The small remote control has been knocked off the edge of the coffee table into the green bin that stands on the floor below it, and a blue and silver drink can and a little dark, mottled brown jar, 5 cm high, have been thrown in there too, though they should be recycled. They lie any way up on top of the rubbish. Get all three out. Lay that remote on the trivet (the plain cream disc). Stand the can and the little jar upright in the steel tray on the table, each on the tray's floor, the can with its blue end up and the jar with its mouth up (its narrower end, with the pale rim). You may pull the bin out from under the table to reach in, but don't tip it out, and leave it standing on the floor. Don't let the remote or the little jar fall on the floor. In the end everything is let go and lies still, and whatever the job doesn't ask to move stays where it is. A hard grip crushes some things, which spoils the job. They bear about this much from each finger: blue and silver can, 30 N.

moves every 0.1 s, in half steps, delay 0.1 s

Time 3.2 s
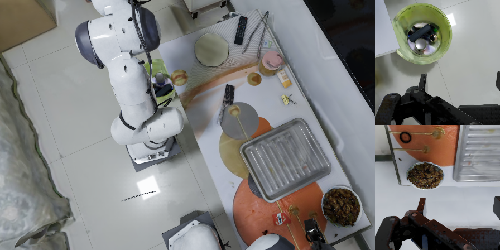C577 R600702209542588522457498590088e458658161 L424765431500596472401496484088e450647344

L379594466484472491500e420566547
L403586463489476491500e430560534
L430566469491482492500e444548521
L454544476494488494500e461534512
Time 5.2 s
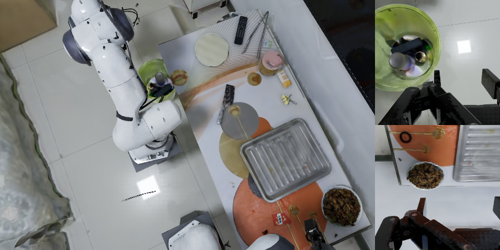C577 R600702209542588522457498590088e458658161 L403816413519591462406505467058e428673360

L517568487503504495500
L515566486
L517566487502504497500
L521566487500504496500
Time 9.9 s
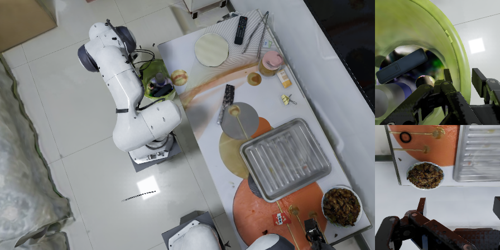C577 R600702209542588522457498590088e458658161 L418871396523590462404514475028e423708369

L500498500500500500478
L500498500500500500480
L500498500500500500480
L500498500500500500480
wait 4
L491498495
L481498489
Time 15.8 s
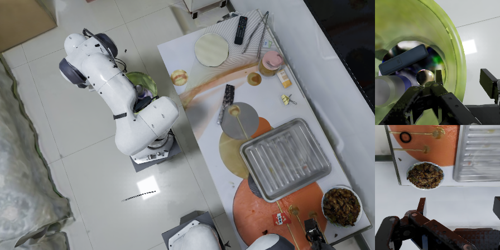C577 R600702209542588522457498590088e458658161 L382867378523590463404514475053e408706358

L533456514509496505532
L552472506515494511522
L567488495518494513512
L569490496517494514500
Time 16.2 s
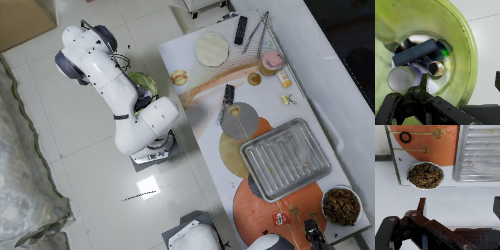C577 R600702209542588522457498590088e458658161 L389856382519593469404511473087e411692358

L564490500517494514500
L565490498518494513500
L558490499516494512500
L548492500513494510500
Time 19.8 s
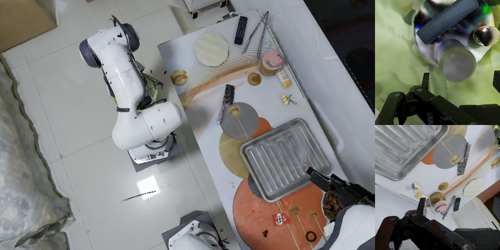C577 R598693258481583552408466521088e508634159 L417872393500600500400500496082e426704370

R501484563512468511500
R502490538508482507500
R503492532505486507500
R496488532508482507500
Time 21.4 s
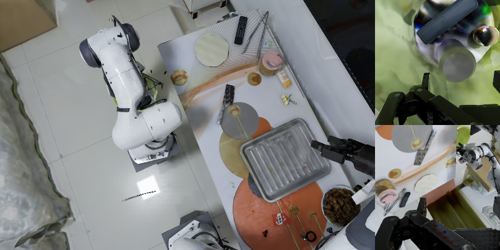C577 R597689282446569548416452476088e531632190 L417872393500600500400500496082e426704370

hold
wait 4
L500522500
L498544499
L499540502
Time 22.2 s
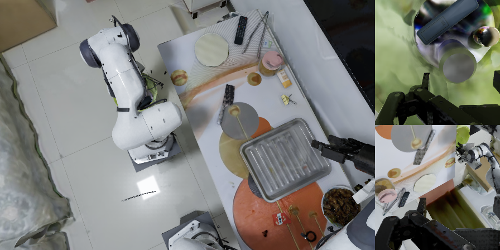C577 R597688282446569548416452475088e531633190 L417874393500600500400500496082e426706370

L498534503
L498526503
L499534502
L500526500
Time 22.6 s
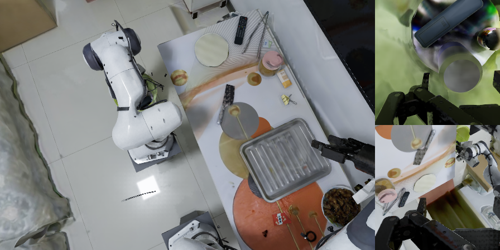C577 R597688282446569548416452475088e531633190 L417880393500600500400500496082e426712371

L499518502
L498514503
L499520502
L500520500
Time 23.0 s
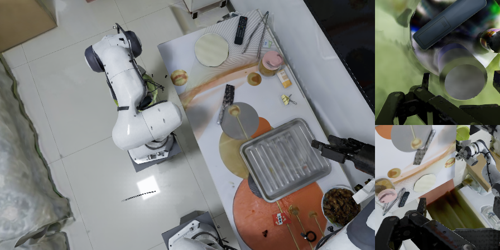C577 R597688282446569548416452475088e531633190 L417885393500600500400500496082e426716370

L500518500
L499518502
L499516502
L499510502
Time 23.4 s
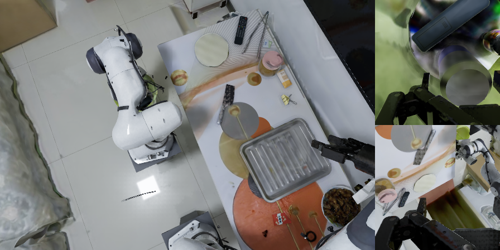C577 R597688282446569548416452475088e531633190 L417888393500600500400500496082e426719370

L499504502
hold
hold
hold
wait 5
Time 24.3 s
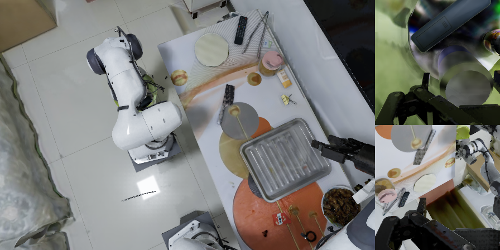C577 R597688282446569548416452475088e531633190 L417888393500600500400500496082e426720370

hold
L500500500500500500478
L500500500500500500478
L500500500500500500481
L500500500500500500492
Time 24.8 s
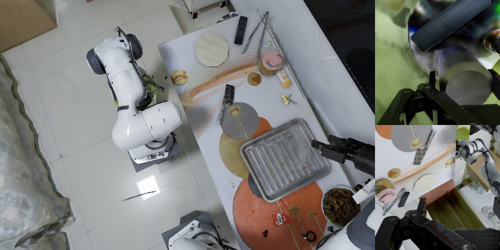C577 R597688282446569548416452475088e531633190 L417888393500600500400500496064e426720370

hold
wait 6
L500482500
L500464500
L500432500
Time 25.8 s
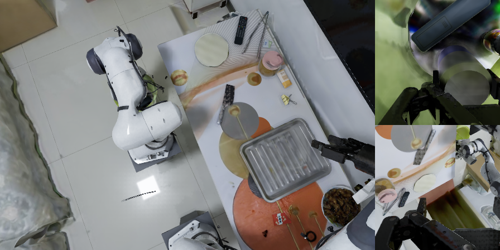C577 R597688282446569548416452475088e531633190 L417887393500600500400500496060e426718370

L501414498
L502396497
L504390498
L504386498
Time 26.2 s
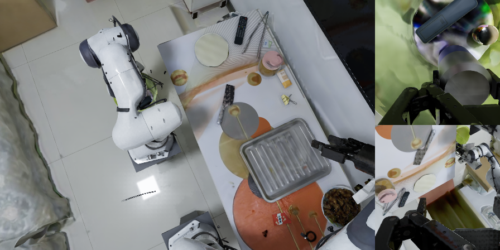C577 R597688282446569548416452475088e531633190 L416870394500600500400500496060e426702369

L501386498
L500388500
L499388502
L501388503
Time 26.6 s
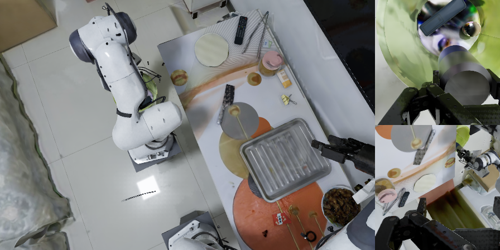C577 R597688282446569548416452475088e531633190 L416847395500600500400500496060e429679364

L499388502
L498388503
L498390503
L500390504
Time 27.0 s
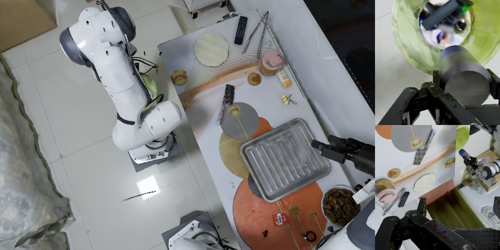C577 R597688282446569548416452475088e531633190 L415824397500600500400500496060e433659352

L500390504
L498390503
L499392502
L499392502
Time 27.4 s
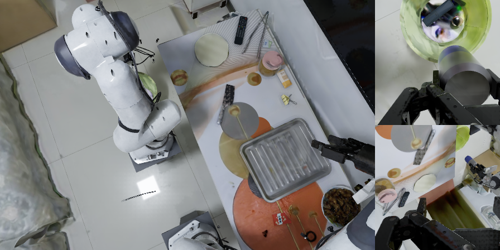C577 R597688282446569548416452475088e531633190 L414804399500600500400500496060e439646338

L500390504
L498390503
L500392504
L497394505
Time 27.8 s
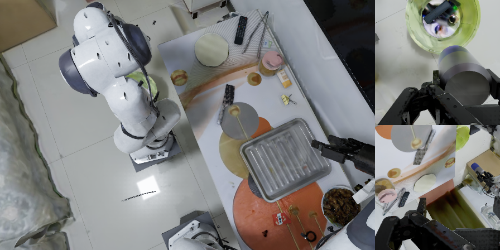C577 R597688282446569548416452475088e531633190 L413778400500600501400500496060e450635321

L497392505
L499438502
L502482497
L501514498
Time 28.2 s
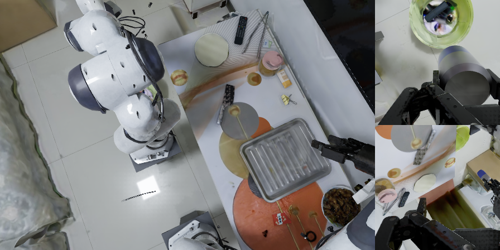C577 R597688282446569548416452475088e531633190 L413761401500600500400500496060e457632311

L499506502
L500496500
hold
hold
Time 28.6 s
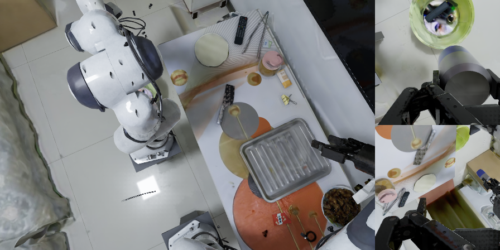C577 R597688282446569548416452475088e531633190 L413762402500600500400500496060e456632312

hold
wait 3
L511502501499502497500e499500502
L540508502495502493500e501500505
L583516504491502483500e503502511
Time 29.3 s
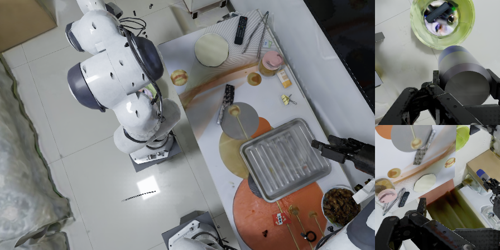C577 R597688282446569548416452475088e531633190 L415762401501600499400501496060e457632312

L627524503488504477500e505504519
L664526499483508470500e508504523
L700522485477510464500e511506525
L727512468474510457500e515506527
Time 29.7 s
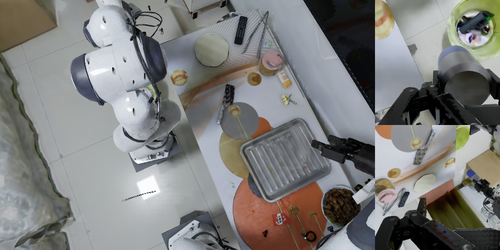C577 R597688282446569548416452475088e531633190 L444767400519597487402519500060e459633315

L750500449470512455500e517506526
L765484423465516452500e522506526
L773466398461518450500e525508526
L765446375457520450500e527508525
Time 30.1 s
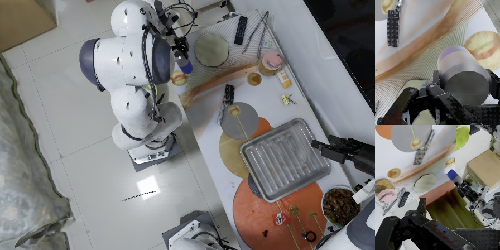C577 R597688282446569548416452475088e531633190 L498766385546580461413550502060e463634320

L750424352454522451500e529508521
L732402340452522452500e530508520
L704384331451522453500e528508516
L673374329450522458500e529508514
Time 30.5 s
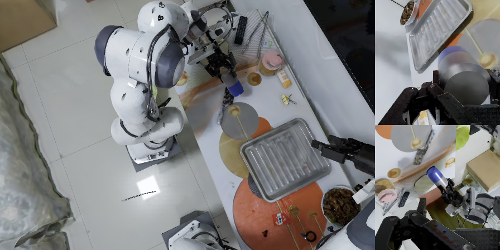C577 R597688282446569548416452475088e531633190 L549748351558542430436576492060e469635323

L642368339451522461500e528508511
L612370352454520464500e527508509
L582378372458518469500e524506507
L558392395464514475500e519504504
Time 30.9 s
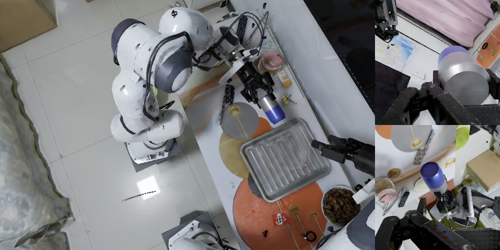C577 R597688282446569548416452475088e531633190 L576721317550499414455585472060e475636325

L542408418471512479500e516504504
L527432444477508484500e511504504
L514458471487504490500e506504506
L506484494495500497500e501502505
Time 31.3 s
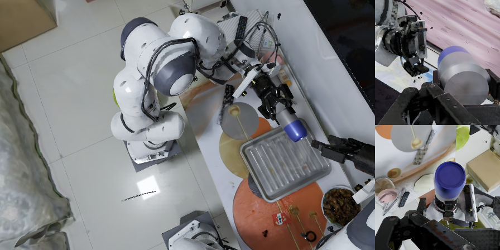C577 R597688282446569548416452475088e531633190 L583704300541476412463584460060e478637324

L501496505
L502498504
hold
L502498504
L502498504
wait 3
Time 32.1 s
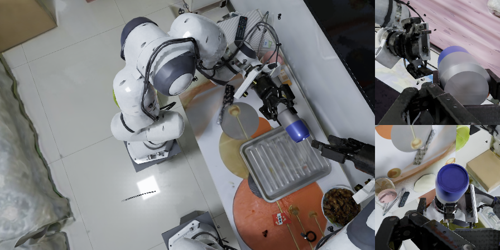C577 R597688282446569548416452475088e531633190 L584703300541474412464583459060e478637325

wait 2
R486520513
R471540527
R464550535
R471538527
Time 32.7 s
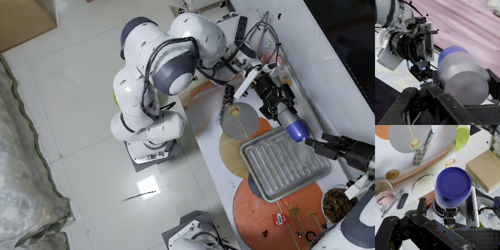C577 R594693286446569547416451475088e530632190 L584703300541474413464583458060e478637325

R480524519
R490514510
R490514510
R490514510
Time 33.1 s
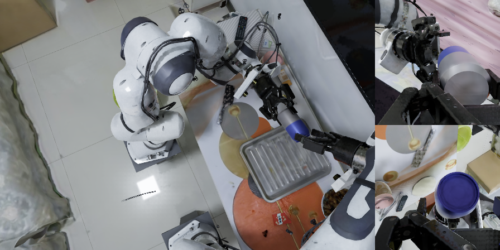C577 R590698289446569548416451475088e529632189 L584703300541474413464583458060e478637325

R489516512
R491514511
R492510509
R493510508
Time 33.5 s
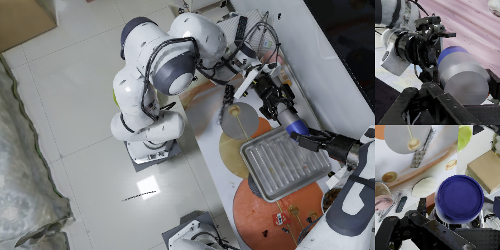C577 R588701291446569548416451475088e529632189 L584703300541474413464583458060e478637325

R491510508
R492510507
R495506504
hold
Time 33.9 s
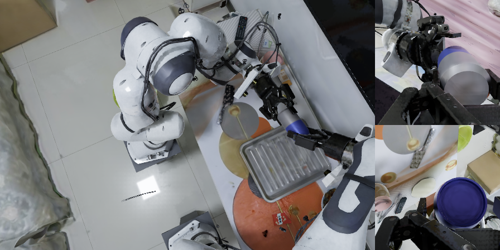C577 R586703292446569548416451475088e529632189 L584703300541474413464583458060e478637325

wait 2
R503502502
R503502502
R503502502502500501472
R503502502502500501472
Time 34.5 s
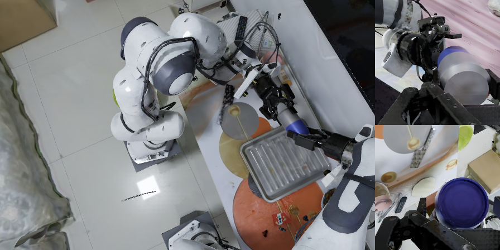C577 R586703292446569548416452475087e529632189 L584703300541474413464583458060e478637325

R502502501499500502475
R500502500499500502485
R500500500500500500495
hold
